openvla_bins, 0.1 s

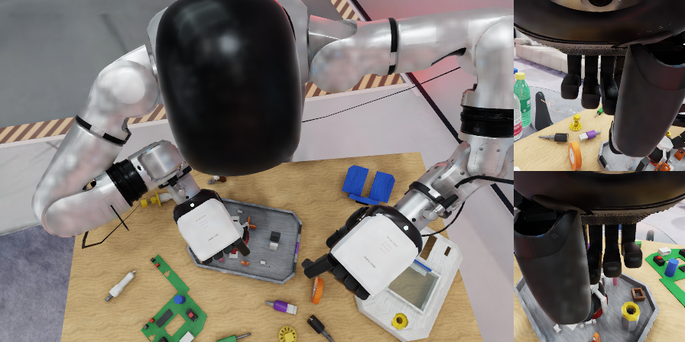R -53 131 664, 19 21 96, 58 77 -28, 43, tips 6 81 206, -10 176 199, -14 78 131, -32 80 122, -51 87 115. L 112 146 542, -48 0 88, 75 -52 41, 41, tips -54 -85 193, -71 -178 185, -50 -79 119, -66 -79 108, -83 -84 96. Camera 895, 0 -40 -92

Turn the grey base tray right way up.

128 128 128 128 128 128 48 128 128 128 128 128 128 128 128 128 128 128 128 128 128 128 128 128 128 128 128 128 91 128 128 128 128 128 128 128 128 128 128 128 128 128 128 128
